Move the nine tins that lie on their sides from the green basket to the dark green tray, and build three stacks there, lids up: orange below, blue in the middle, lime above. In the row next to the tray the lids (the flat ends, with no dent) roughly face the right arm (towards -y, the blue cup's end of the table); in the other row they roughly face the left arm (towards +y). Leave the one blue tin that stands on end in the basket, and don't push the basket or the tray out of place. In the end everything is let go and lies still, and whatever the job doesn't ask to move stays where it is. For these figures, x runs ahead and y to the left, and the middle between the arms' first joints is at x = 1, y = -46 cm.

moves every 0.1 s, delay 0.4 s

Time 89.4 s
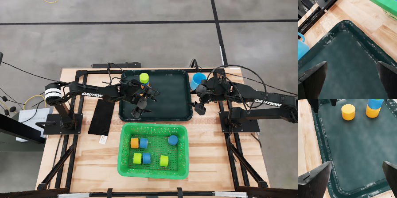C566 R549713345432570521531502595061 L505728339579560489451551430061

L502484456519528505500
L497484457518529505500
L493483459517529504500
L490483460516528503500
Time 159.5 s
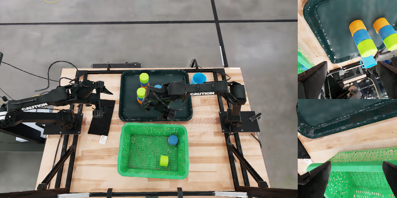C566 R501724324463591481590529468061 L449713345568569523501468595061

R511493461506467501500
R513493464505468501500
R513493467505470502500
R513494469504472502500
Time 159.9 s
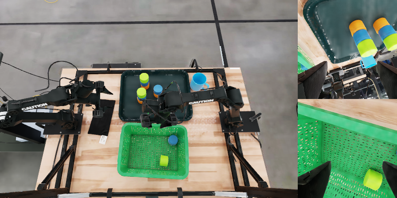C566 R503722306475593474593531519061 L449713345568569523501468595061

R513494471503474502500
R513495475503477501500
R512495479502480501500
R510495482501483501500
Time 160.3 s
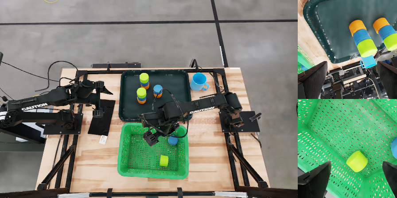C566 R508719292486594470575530559061 L449713345568569523501468595061

R508496487501486502500
R507498490501490501500
R504498494501494501500
R501498498
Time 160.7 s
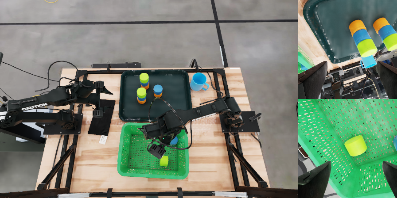C566 R513717282493595470554529579061 L449713345568569523501468595061

hold
hold
hold
hold
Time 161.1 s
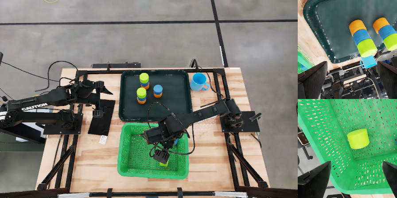C566 R516716279496595470543529585061 L449713345568569523501468595061

hold
R498514497500495500500
R495546493500484501500
R497572489500475502500
R501565491500477501500
R502531496499489501500
R500506500
hold
